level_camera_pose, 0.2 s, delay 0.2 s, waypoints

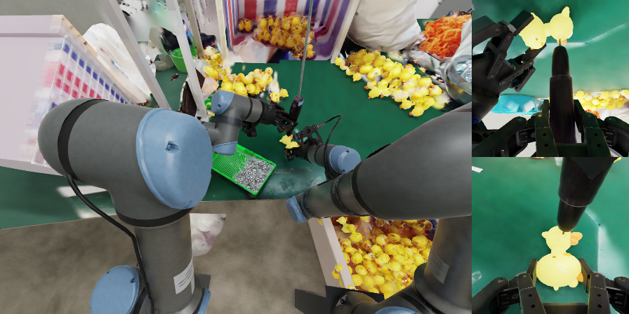R 183 737 466, -28 72 63, 89 -5 46, 53. L 172 617 507, 82 55 17, -22 1 98, 33. Camera 760, -6 86 50, 100 7 0
R546684366472572563589495546053 L543654377582555517478501598033

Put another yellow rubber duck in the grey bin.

R548679364471572563589495546013 L530649374581555518478501598000
